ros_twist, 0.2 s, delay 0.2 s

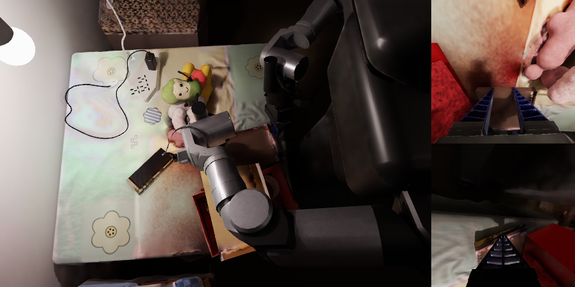R 106 -95 23, -13 45 -88, -27 84 47, 0. L 314 -31 25, -4 0 -100, 13 -99 0, 45. Camera 331 194 956, -2 -28 -96, -100 6 0

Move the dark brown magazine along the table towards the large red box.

right_twist: {linear: {x: 0.000, y: 0.004, z: -0.012}, angular: {x: 0.00, y: 0.00, z: 0.00}}
right_gripper: {position: 0.000}
left_twist: {linear: {x: -0.002, y: 0.001, z: -0.009}, angular: {x: 0.00, y: 0.00, z: 0.00}}
left_gripper: {position: 0.044}
